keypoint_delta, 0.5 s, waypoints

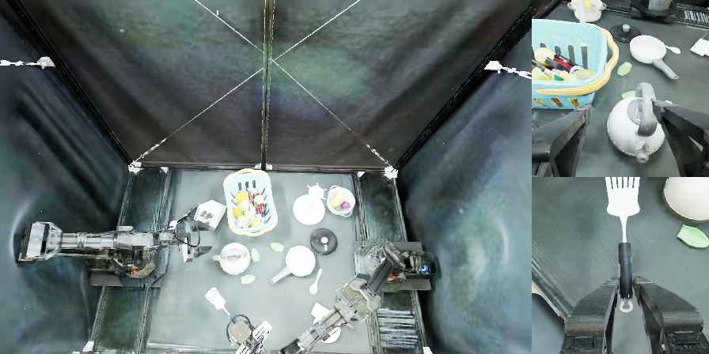R -65 1129 2, -51 69 51, 70 -1 71, 12. L -161 1069 283, 91 38 16, 21 -10 -97, 59. Camera 1244, 2 90 45, 100 -2 0

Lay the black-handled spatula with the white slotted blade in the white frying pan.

R600489510568500556559500524
